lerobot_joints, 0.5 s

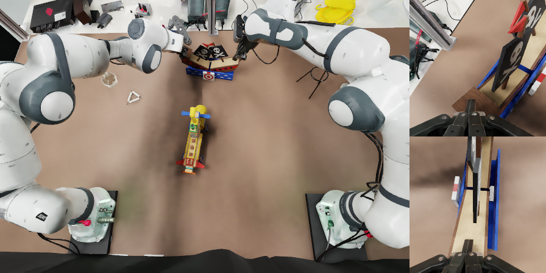R joints 29 49 -4 -72 33 129 -79, 686 -108 132, 2 42 -91, 100 -9 -2, 0. L joints -18 41 -11 -96 5 172 37, 723 139 155, 47 -34 -81, -83 -47 -29, 0. Camera 10 0 946, 31 4 -95, 1 -100 -4
{"right_j1.pos": 29.2, "right_j2.pos": 49.3, "right_j3.pos": -3.9, "right_j4.pos": -71.8, "right_j5.pos": 32.6, "right_j6.pos": 129.2, "right_j7.pos": -78.7, "right_grip.pos": 0, "left_j1.pos": -18.2, "left_j2.pos": 41.0, "left_j3.pos": -11.0, "left_j4.pos": -96.3, "left_j5.pos": 4.7, "left_j6.pos": 172.1, "left_j7.pos": 36.9, "left_grip.pos": 0}

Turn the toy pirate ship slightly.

{"right_j1.pos": 28.9, "right_j2.pos": 49.2, "right_j3.pos": -3.6, "right_j4.pos": -74.9, "right_j5.pos": 33.3, "right_j6.pos": 132.5, "right_j7.pos": -80.4, "right_grip.pos": 0, "left_j1.pos": -17.1, "left_j2.pos": 42.8, "left_j3.pos": -11.2, "left_j4.pos": -96.2, "left_j5.pos": 4.9, "left_j6.pos": 173.6, "left_j7.pos": 37.9, "left_grip.pos": 0}
